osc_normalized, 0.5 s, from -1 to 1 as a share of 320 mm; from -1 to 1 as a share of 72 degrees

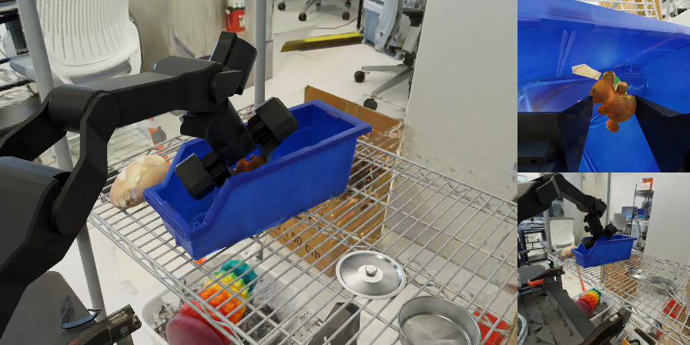R 558 289 91, 54 24 -81, 84 -25 48, 43. Camera 150 -241 509, 53 66 -54, 78 -63 0

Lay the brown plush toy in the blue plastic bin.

[-0.004, 0.000, -0.054, -0.007, 0.007, 0.017, 0.98]
